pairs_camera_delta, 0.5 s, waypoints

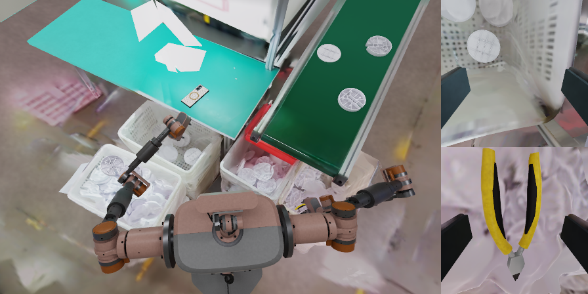R 515 367 1511, -7 16 98, -42 -90 12, 76. L -197 -93 1437, 14 11 98, 49 -87 2, 77. Camera 1606, -1 -46 -89

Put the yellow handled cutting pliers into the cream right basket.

R: position x=+11 y=-5 z=-34 rotation rx=-1.9 ry=+2.5 rz=-7.4 grip=-1 | L: position x=+0 y=+0 z=+0 rotation rx=+0.4 ry=+0.3 rz=-0.1 grip=+1
